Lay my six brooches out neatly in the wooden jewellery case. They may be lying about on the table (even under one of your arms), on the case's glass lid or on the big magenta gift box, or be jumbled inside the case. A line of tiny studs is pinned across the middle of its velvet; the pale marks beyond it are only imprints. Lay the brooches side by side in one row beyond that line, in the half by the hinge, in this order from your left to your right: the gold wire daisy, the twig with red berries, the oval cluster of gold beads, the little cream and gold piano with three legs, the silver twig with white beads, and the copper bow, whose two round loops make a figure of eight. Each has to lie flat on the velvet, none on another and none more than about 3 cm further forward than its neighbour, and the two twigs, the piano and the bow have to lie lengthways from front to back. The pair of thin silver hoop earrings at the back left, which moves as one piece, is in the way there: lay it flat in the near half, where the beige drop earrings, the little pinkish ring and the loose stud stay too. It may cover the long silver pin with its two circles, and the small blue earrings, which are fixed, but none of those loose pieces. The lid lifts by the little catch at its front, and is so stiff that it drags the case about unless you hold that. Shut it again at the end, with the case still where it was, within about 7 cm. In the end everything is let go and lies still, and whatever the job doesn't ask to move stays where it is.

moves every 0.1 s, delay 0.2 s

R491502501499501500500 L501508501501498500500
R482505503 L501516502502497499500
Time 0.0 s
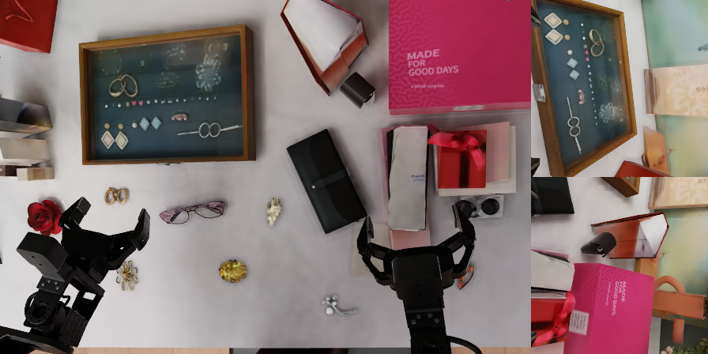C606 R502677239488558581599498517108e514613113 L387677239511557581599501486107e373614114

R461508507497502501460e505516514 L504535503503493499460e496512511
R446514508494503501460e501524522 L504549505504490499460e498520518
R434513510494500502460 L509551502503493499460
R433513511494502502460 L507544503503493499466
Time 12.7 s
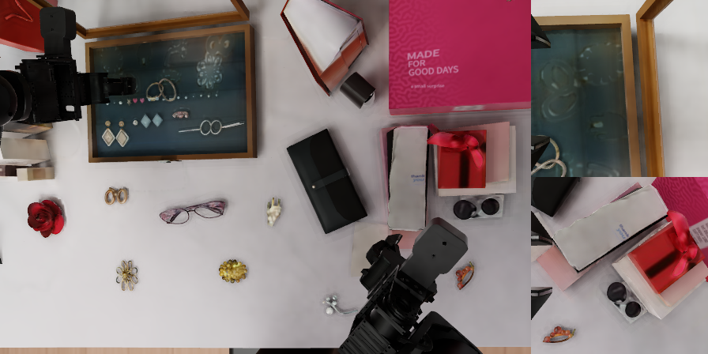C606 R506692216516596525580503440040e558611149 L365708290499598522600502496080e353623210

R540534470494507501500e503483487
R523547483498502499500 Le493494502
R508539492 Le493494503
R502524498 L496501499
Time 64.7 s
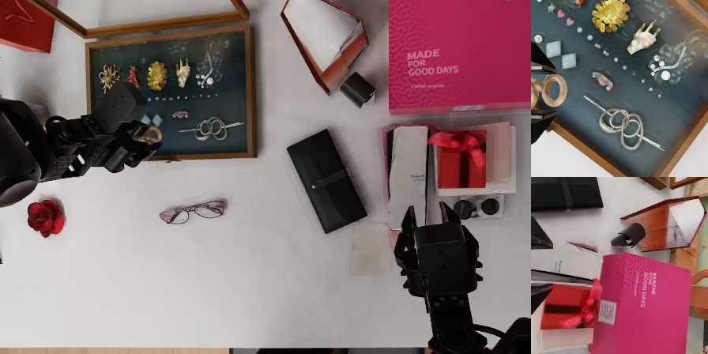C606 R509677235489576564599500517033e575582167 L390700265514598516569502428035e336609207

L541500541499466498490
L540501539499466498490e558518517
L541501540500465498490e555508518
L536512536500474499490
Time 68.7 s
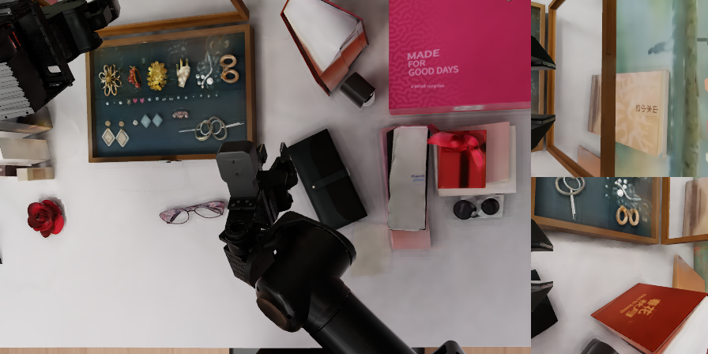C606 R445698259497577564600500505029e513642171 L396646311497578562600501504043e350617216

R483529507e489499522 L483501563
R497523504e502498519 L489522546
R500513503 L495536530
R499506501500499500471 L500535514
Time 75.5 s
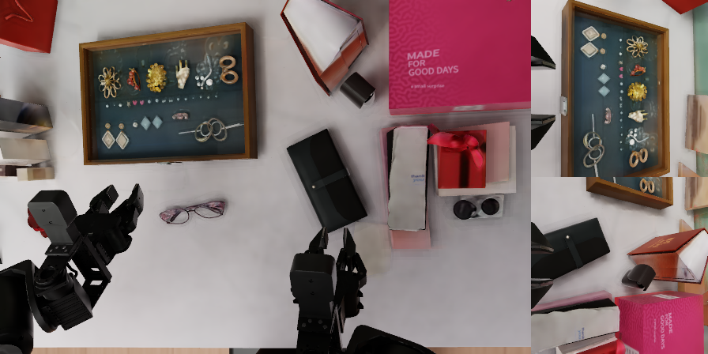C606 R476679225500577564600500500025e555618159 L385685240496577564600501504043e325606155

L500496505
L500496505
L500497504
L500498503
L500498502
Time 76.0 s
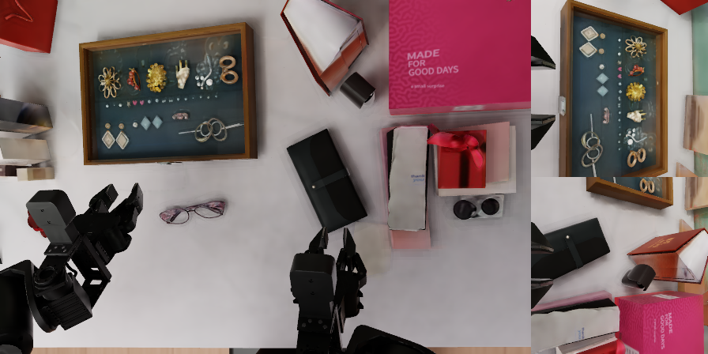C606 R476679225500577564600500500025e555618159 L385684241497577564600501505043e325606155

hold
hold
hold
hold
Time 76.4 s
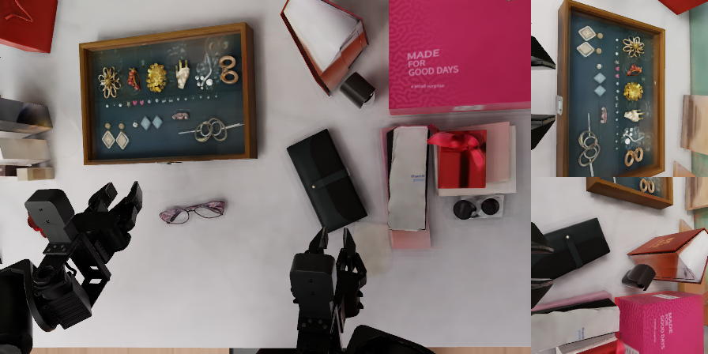C606 R476679225500577564600500500025e555618159 L385683241497576565600500505043e325606155

hold
hold
hold
hold
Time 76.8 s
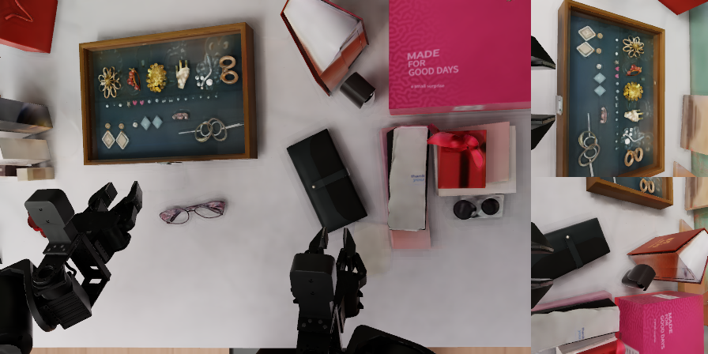C606 R476679225500577564600500500025e555618159 L385683241497576565600500505043e325606155

hold
hold
hold
hold
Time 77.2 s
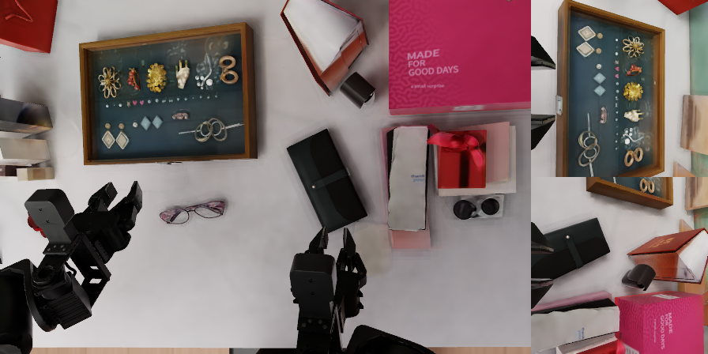C606 R476679225500577564600500500025e555618159 L385683241497576565600500505043e325606155

hold
hold
hold
hold
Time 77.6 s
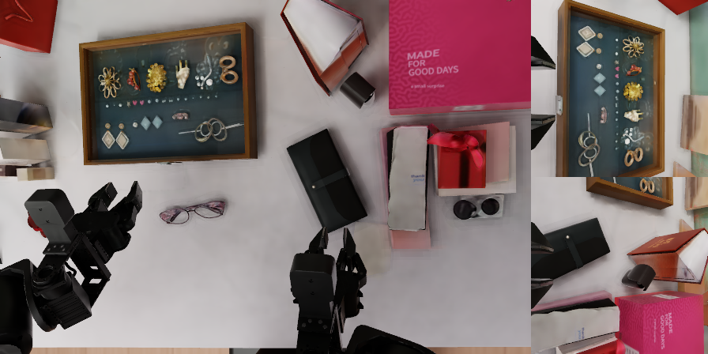C606 R476679225500577564600500500025e555618159 L385683241497576565600500505043e325606155

done
